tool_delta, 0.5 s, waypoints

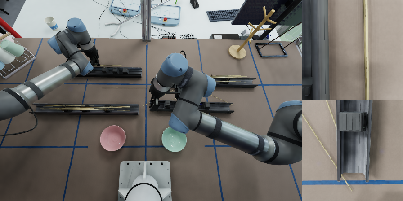R 12 653 262, -24 97 -1, 0 -1 -100, 88. L -356 794 583, 0 100 0, 0 0 100, 2. Camera 808, 2 93 37, 100 -2 0

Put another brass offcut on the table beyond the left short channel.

R500500500500500500499 L497500501500500500499
